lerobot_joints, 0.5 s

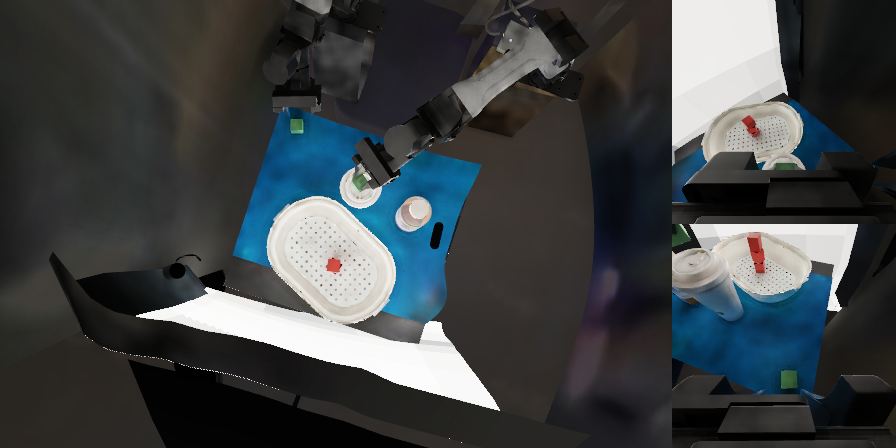R joints -10 72 38 -17 -20 -22, 296 -258 56, 64 24 -73, 34 -94 -1, 51. L joints -37 107 89 -14 0 0, 426 -67 171, 68 -50 -54, -59 -80 1, 25. Camera 660 -36 1505, -10 -4 -99, -34 94 0
{"right_j1.pos": -9.6, "right_j2.pos": 72.2, "right_j3.pos": 37.8, "right_j4.pos": -17.1, "right_j5.pos": -19.9, "right_j6.pos": -22.5, "right_grip.pos": 69, "left_j1.pos": -36.9, "left_j2.pos": 106.8, "left_j3.pos": 88.8, "left_j4.pos": -14.3, "left_j5.pos": -0.1, "left_j6.pos": -0.5, "left_grip.pos": 33}

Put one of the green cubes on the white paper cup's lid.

{"right_j1.pos": -9.6, "right_j2.pos": 80.8, "right_j3.pos": 38.5, "right_j4.pos": -8.8, "right_j5.pos": -20.0, "right_j6.pos": -23.5, "right_grip.pos": 69, "left_j1.pos": -37.1, "left_j2.pos": 108.5, "left_j3.pos": 86.3, "left_j4.pos": -13.3, "left_j5.pos": -1.5, "left_j6.pos": -0.6, "left_grip.pos": 7}
